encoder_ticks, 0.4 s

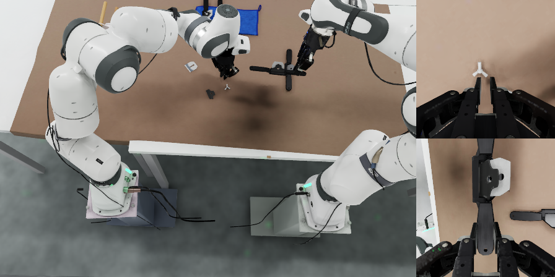R joints 56 -15 -43 -131 9 105 -70, 381 -267 160, -35 23 -91, 93 -8 -37, 24. L joints -37 20 -14 -114 4 133 -7, 431 -1 24, -4 -2 -100, -63 -77 4, 16. Camera -299 25 1114, 37 2 -93, 7 -100 1
2685,1875,1559,559,2151,3238,1253,24,1625,2271,1891,755,2091,3556,1965,16

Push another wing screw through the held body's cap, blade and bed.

2696,1961,1536,626,2188,3187,1201,0,1620,2279,1898,759,2128,3566,1939,16
